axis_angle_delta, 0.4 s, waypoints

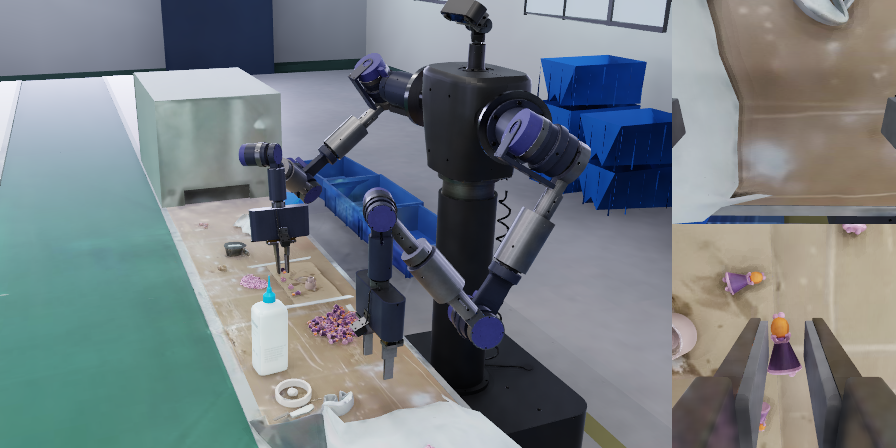R 442 -105 77, 1 18 -98, 100 -2 0, 15. L 412 475 105, 0 -1 -100, 2 -100 1, 90. Camera 944 1675 877, -32 -88 -34, -94 35 0

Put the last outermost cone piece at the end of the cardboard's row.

right position: -1.2 -10.9 -0.4; rotation: -0.01 0.01 1.00 16.6; gripper: 0.0
left position: -0.1 -0.2 -0.1; rotation: -0.71 0.60 -0.37 0.1
